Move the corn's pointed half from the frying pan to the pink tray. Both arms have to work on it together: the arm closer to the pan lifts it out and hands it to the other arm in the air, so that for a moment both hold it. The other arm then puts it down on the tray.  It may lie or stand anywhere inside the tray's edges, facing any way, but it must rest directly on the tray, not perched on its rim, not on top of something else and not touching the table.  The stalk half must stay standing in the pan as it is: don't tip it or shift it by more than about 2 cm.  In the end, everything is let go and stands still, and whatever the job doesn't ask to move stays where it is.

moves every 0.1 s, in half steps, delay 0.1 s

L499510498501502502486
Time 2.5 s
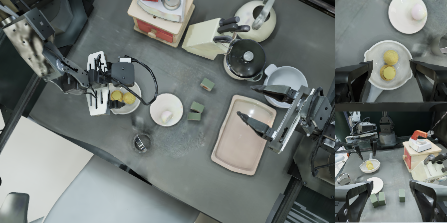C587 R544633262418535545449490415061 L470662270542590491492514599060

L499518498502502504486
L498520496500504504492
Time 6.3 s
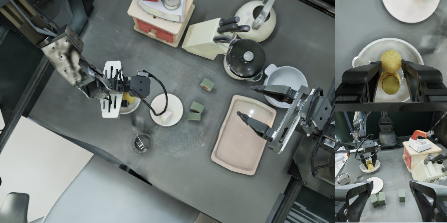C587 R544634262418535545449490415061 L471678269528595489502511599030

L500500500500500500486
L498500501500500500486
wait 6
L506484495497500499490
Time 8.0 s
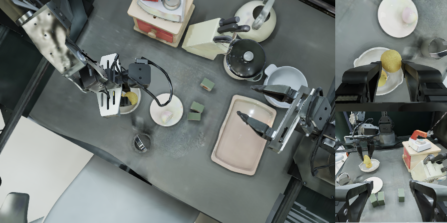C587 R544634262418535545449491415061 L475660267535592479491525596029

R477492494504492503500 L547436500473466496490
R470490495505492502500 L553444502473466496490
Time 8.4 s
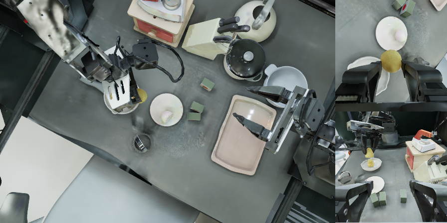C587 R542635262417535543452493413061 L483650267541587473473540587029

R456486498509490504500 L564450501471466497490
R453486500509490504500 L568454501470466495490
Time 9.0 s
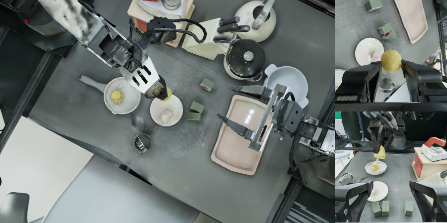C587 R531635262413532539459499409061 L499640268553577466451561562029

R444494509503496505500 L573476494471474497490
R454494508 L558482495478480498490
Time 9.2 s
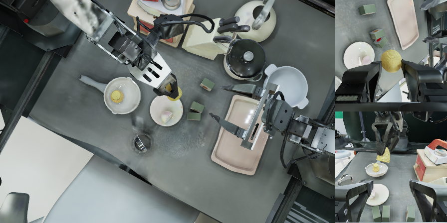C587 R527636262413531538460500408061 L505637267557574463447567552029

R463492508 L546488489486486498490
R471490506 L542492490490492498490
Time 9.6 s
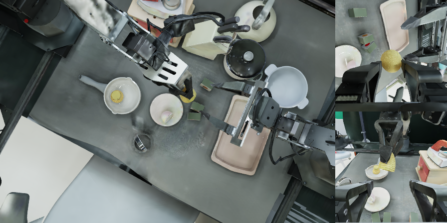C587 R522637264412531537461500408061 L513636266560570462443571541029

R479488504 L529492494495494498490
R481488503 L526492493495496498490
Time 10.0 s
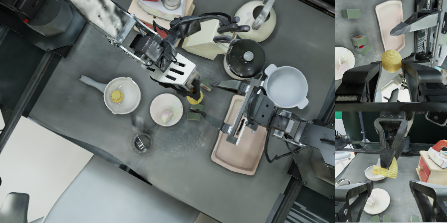C587 R520638265412531537461500408061 L516635265562569461443573538029

R483486502 L522494495497498499490
R486486503 L519494497497498499490
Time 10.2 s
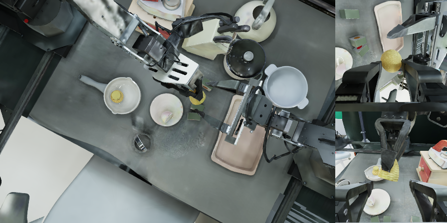C587 R520638265412531537461500408061 L518635265562568461442573536029

R488486502 L515496499
R489484501 L510496502
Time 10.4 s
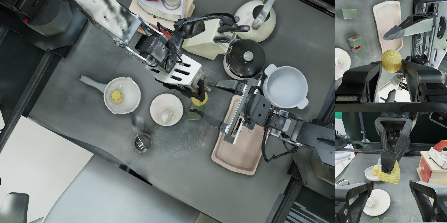C587 R519638265412531537461500408061 L519635265562568461442573535029

R491486500 L508494498
R491486500 L507496501
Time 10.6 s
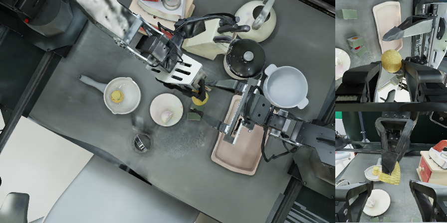C587 R519638265412531537461500408061 L519635265562568461442573535029

R491486500 L507496501
R493486499 L507496501
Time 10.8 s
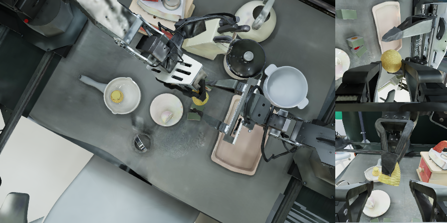C587 R519638265412530537461500408061 L519635265562568461442573535029

R496492500
R497494499
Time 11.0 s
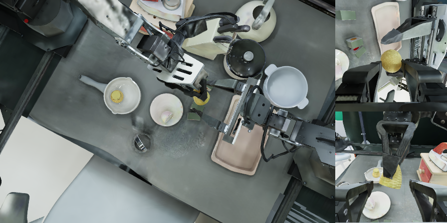C587 R518637265412529537461500408061 L520635265563568461442574535029

hold
hold
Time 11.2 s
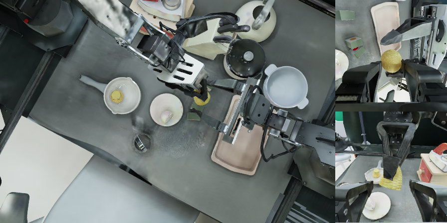C587 R518637265412529537461500408061 L520634265563567461442574535029

hold
R500498500500500500460
R499498498500498500460
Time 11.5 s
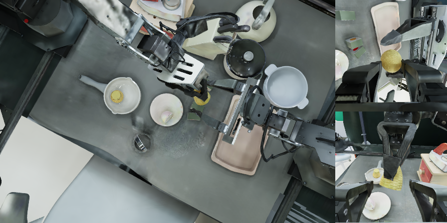C587 R518636265412529537461500408054 L520634265563568461442574535029

R500498500500500500469
R500498500502500499484
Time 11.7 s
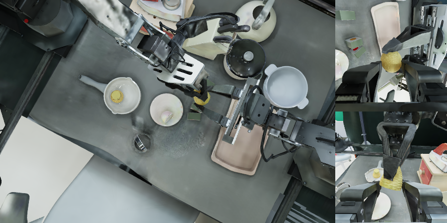C587 R518636265412529537461500408032 L520634265563568461442574535029

R500498500500500500485
R499498498500500500485
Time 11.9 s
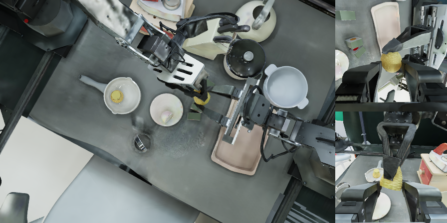C587 R518636265412529537461500408031 L520635265563568461442574535029

R499498498500498500486
hold
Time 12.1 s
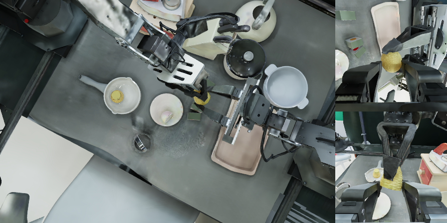C587 R518636265412529537461500408031 L520634265563568461442574535029

hold
hold
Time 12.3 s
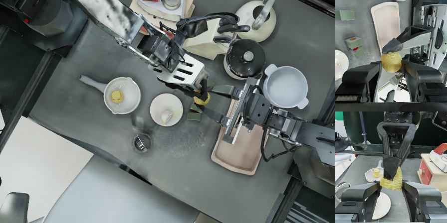C587 R518636265412529537462500408031 L520634265563568461442574535029

hold
hold
hold
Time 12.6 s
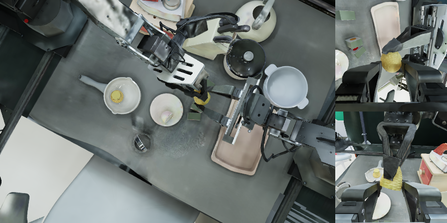C587 R518636265412529537462500408031 L520634265563568461442574535029

hold
L500500500499498498519
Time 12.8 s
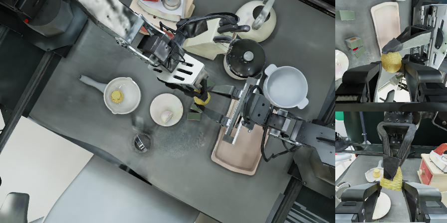C587 R518636265412529537462500408031 L520634265563568461442574535029

L500502500500498500519
L497502499500500500513
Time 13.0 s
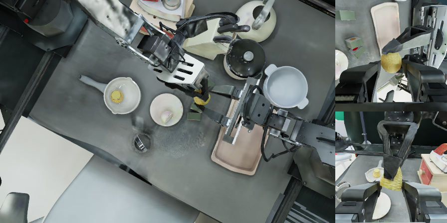C587 R518636265412529536462500407031 L520634265563567461442574534039

L496504497
L496502497
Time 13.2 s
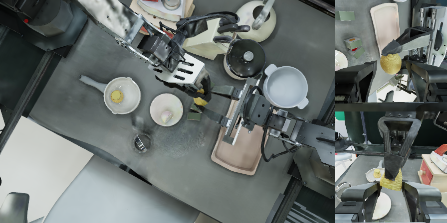C587 R518636264411529536462501407031 L520634265563567461442574534047

L497504499
hold
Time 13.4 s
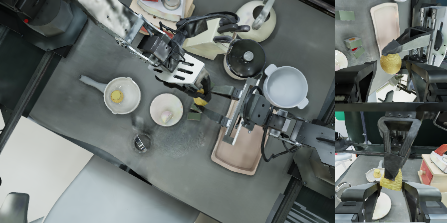C587 R518636264411529536462501407031 L520634265563567461442574534047

R515514494498500496490 L484488508
R530530484496500493490 L470474516
R549544472492498480490 L457456525
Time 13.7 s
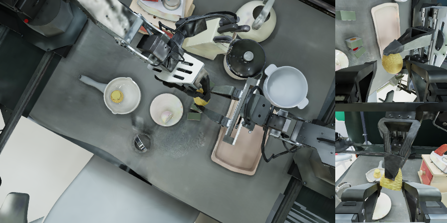C587 R518636264412529536462500407031 L519634265563567461442574534047

R562554463488498468490 L451446528
R568558458483498459490 L458458524
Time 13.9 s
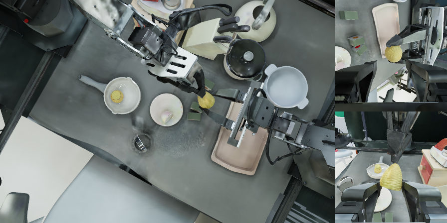C587 R522639262413535535462500407031 L515630267563567461442574534047

R571562454483496455490 L468468517
R572562456483494455490 L480484510
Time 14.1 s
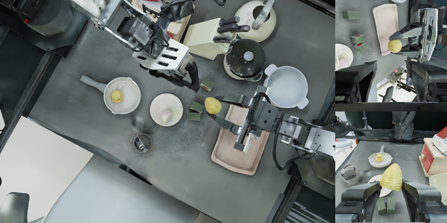C587 R527642259417546533463499407031 L512626269563567461442574534047

R575562457483494455490 L489494506
R575560457485494454490 L494500501
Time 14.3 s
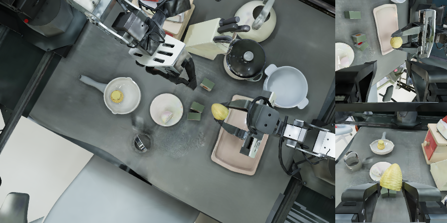C587 R533646255423557529464500407031 L511624270563567461442574534047

R574560455482494453490
R575564457484494452490
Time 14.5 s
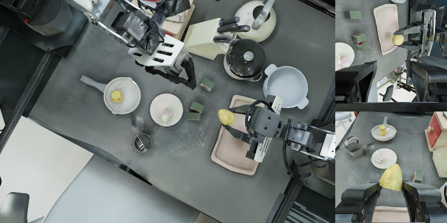C587 R538650252431567525466499406031 L511624270563567461442574534047

R573562458485494454490
R568560458485494454490
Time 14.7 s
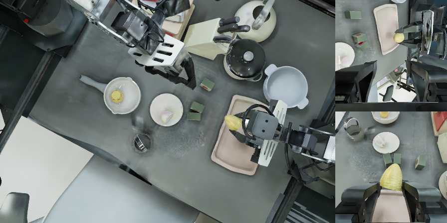C587 R544654248440577520467499406031 L511624270563567461442574534047

R567562461485492454490
R564564462488492455490
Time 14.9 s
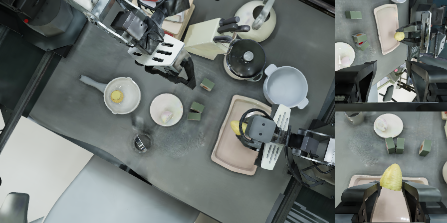C587 R550658244450585516469499405031 L511624270563567461442574534047

R556562469490494458490
R540550477492494468490
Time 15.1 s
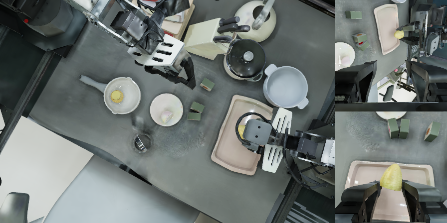C587 R554663241460591512470499404031 L510624270563567461442574534047

R527544486493496479490
R520544490494498485490
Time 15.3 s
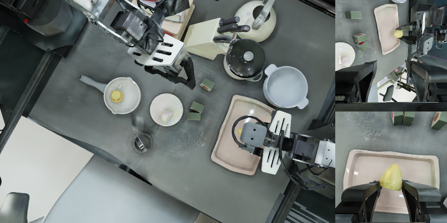C587 R557666240467594509472500404031 L510624270563567461442574534047

R518542491496498488490
R519540493499496489490
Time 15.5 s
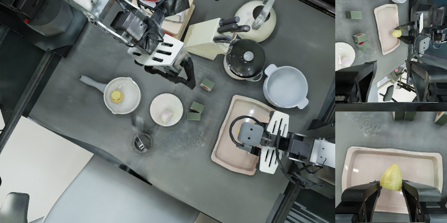C587 R557669239469595508471499404031 L510624270563567461442574534047

R522538491498496488490
R525534492498498488490
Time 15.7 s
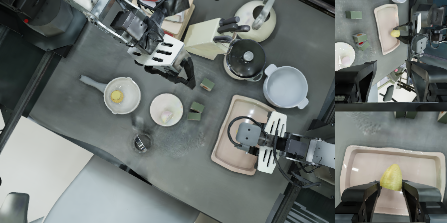C587 R557670239470595508472499404031 L510624270563567461442574534047

R525532492496498488490
R525532492497498490490
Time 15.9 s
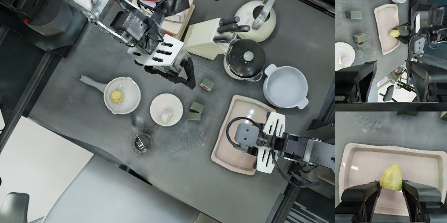C587 R558672239471595508472500404031 L510624270563567461442574534047

R523532493497498490490
R523532493499498489490
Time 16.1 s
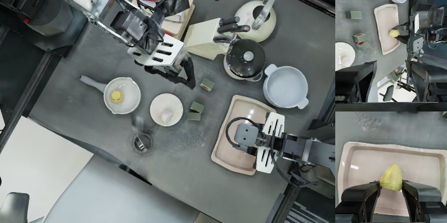C587 R558673238472596507472499404031 L510624270563567461442574534047

R523526493500498491490
R521520493498498492490
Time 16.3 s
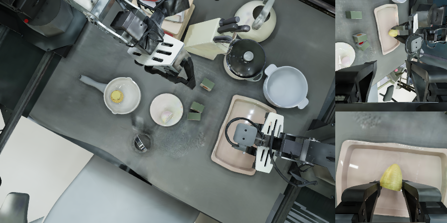C587 R558675238473596507473499404031 L510624270563567461442574534047

R522518495498498492490
R521516496498498492490
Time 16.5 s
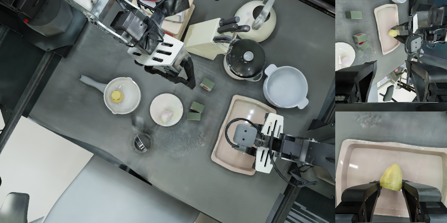C587 R558675238473596507473500404031 L510624270563567461442574534047

R521516498498498492490
R521516498498500492490
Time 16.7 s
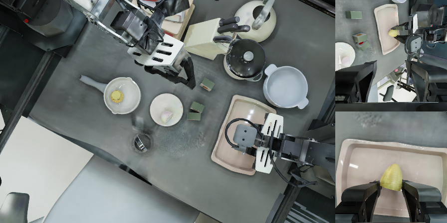C587 R559675238473596507473500404031 L510624270563567461442574534047

R519514497499500494490
R512508498
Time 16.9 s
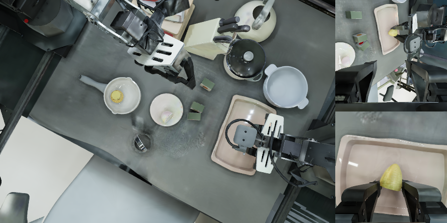C587 R560676237475597506474500403031 L510624270563567461442574534047

R506504499
hold
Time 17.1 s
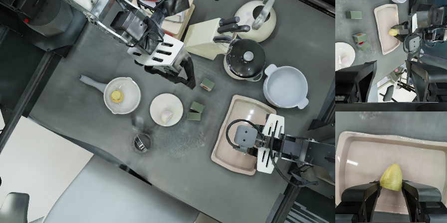C587 R561677237476597506474500403031 L510624270563567461442574534047

hold
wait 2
R498500501500500500520
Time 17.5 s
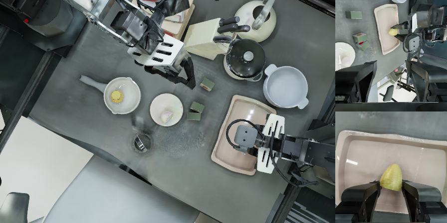C587 R561677237476597506474500403031 L510624270563567461442574534047

R500500500500500500520
R500500500500500500514
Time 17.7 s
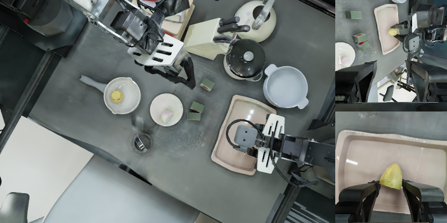C587 R561677237476597506474500403042 L510624270563567461442574534047

hold
hold
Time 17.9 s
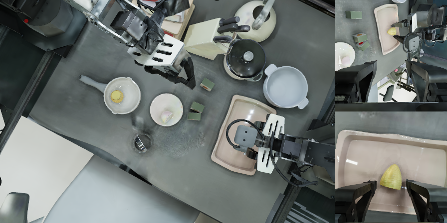C587 R561677237476597506474500403049 L510624270563567461442574534047

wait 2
R504476500
R508454498
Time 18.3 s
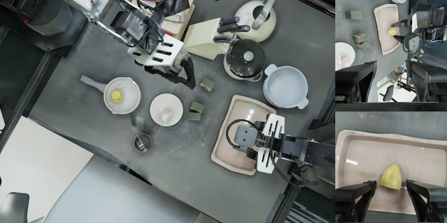C587 R561677237477597506474500403050 L510624270563567461442574534047

R520422494
R526398493
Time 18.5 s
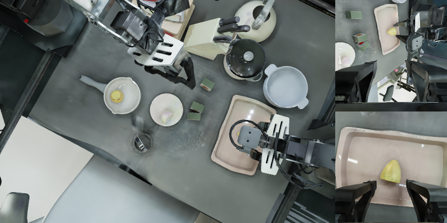C587 R564673237478597506474500403050 L510624270563567461442574534047

R529406492
R528422492
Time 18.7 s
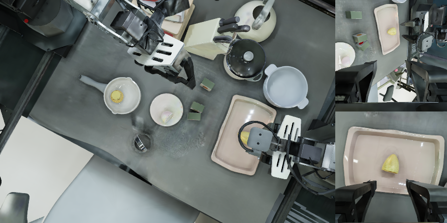C587 R567665236478597506474500404050 L510624270563567461442574534047

R513452495
R499474498
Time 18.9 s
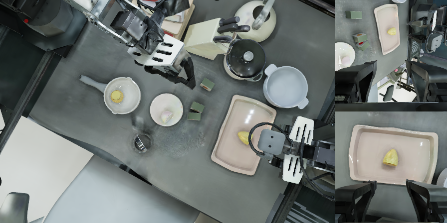C587 R570660235478597506473500404050 L510624270563567461442574534047

R491486500
R488488502
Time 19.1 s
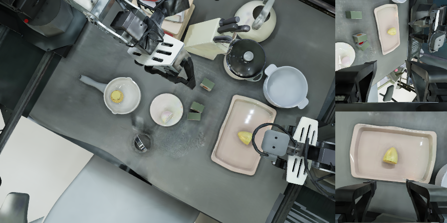C587 R571659235478597506473500404050 L510624270563567461442574534047

R488488502
R489488501
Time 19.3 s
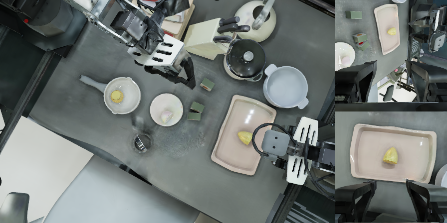C587 R571659235478597506473500404050 L510624270563567461442574534047

R492492502
R494494501
